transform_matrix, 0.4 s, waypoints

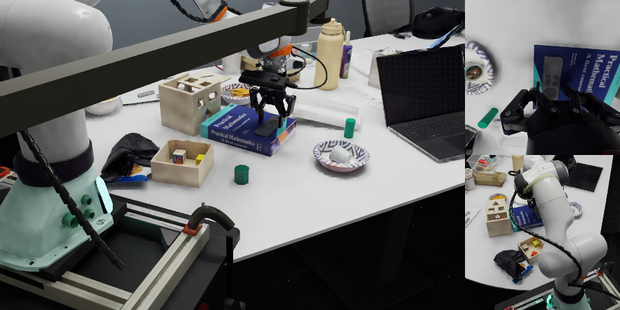R 669 -169 59, -2 0 -100, 13 99 0, 63. Camera -514 -541 666, 80 33 -50, 39 -92 0
matrix: -0.992 0.129 -0.018 0.669 0.129 0.992 0.000 -0.169 0.017 -0.002 -1.000 0.059; gripper: 0.063

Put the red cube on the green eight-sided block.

matrix: -0.992 0.127 -0.020 0.625 0.127 0.992 0.003 -0.140 0.020 0.000 -1.000 0.099; gripper: 0.050
